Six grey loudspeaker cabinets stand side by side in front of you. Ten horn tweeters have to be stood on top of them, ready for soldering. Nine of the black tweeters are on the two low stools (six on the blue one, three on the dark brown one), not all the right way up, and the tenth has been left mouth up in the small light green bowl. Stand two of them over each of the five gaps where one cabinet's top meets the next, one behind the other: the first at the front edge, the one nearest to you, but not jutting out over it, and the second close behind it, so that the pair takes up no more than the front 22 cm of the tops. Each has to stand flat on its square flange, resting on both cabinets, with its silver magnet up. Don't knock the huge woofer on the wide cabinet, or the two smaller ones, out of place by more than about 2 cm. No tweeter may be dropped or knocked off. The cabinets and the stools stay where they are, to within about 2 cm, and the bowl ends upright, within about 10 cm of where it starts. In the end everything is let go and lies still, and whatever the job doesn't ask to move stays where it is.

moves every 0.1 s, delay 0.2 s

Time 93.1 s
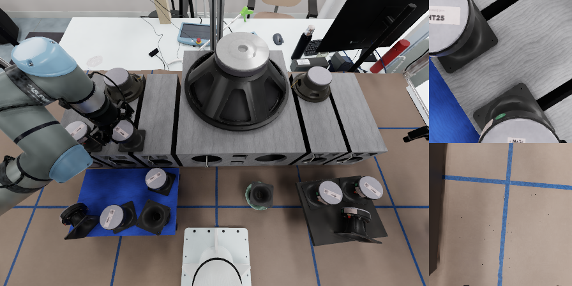C566 R708655324503600500600497507088 L425633322499600501549500587083

L499502499
hold
hold
hold
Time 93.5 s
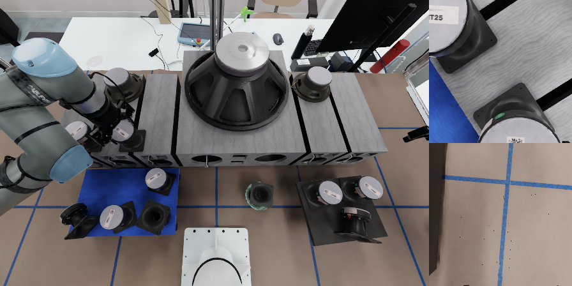C566 R708655324503600500600497507088 L425633322499600501550500587087

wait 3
L501477500
L501454500
L501432501
L501418501
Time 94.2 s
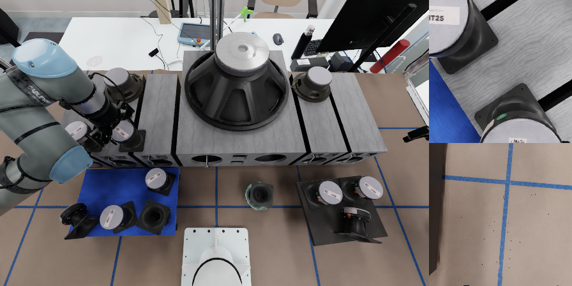C566 R708655324503600500600497507088 L425631321499600501550500587087

L500434500
L500453500
L500473499
L500486500
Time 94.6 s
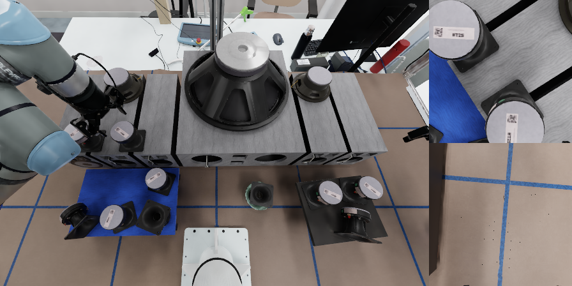C566 R708655324503600500600497507088 L425614322499600501550500587087

L500493500
L501496500
L501497500
L501499500
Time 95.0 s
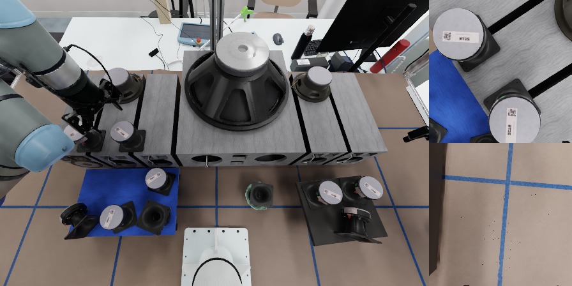C566 R708655324503600500600497507088 L425611321499600501550500587087

hold
hold
hold
L503508497500502500500
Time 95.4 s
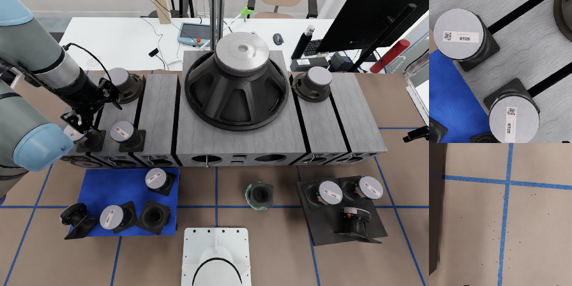C566 R708655324503600500600497507088 L426610321499600501550500587087

L512526489499508501500
L525551474499517503500
L539576457498527503500
L551595438499535502500
L543578446499529501500
